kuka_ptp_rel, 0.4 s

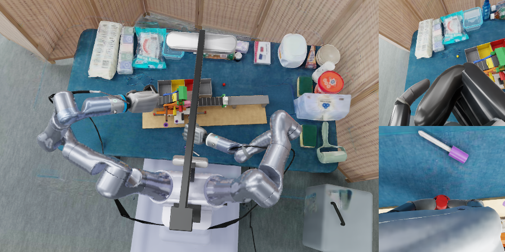R joints 62 -92 -4 -107 -65 47 -89, 274 -3 53, 25 -7 -97, 4 100 -6, 19, tips -10 101 115, -23 125 133, -28 81 85, -45 82 78, -63 85 73. L joints -24 -68 -140 -119 63 -93 72, 310 200 396, 60 33 -73, 2 -92 -39, 37, tips -4 89 125, 14 127 148, 16 84 79, 34 89 74, 51 87 66. Camera -70 -10 1304, 29 3 -96, 9 -100 0

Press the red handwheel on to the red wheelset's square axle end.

R: PTP_REL {A1 2.50, A2 -4.99, A3 -2.94, A4 3.11, A5 0.44, A6 5.22, A7 -14.90}
R: GRIP(0.0)
L: GRIP(43.3)
